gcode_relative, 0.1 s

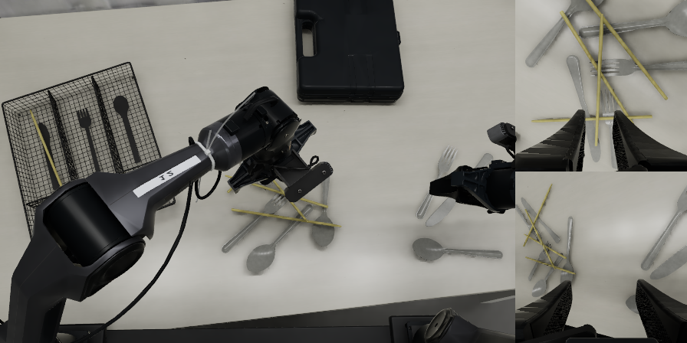R 234 -331 145, 24 49 -84, -5 -85 -52, 59. L 293 -50 103, 8 -9 -99, -58 81 -11, 25. Camera -2 0 849, 37 -3 -93, -3 -100 2

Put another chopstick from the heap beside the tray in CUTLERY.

T1 G91 G1 X0.0 Y0.0 Z0.0 A0.0 B0.0 C0.0 S59.5
T2 G91 G1 X-0.4 Y0.5 Z-0.9 A0.0 B0.0 C0.0 S25.8
